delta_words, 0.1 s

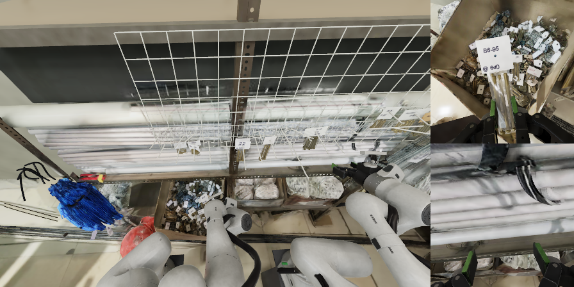R 588 674 449, -3 54 84, 100 -3 5, 88. L -37 1028 362, -47 78 42, 79 16 59, 25. Camera 1370, -1 75 66, 100 1 0

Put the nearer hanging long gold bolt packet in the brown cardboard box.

L left 6 down 22 away 7 tipnear 2 ccw 1 tipright 1 close 24
